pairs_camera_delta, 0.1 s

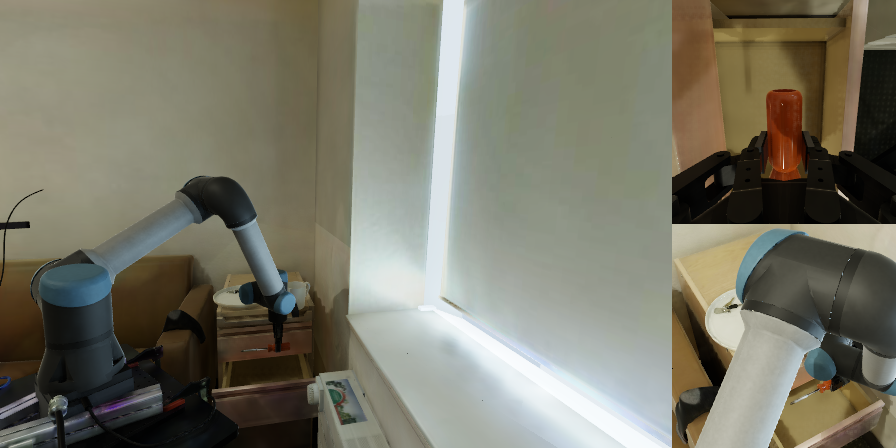R -231 482 1308, -3 99 13, 24 14 -96, 29. Camera 540, 2 -99 -13

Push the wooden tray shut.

position x=-9 y=+104 z=+14 rotation rx=-0.2 ry=-0.1 rz=+0.2 grip=-28
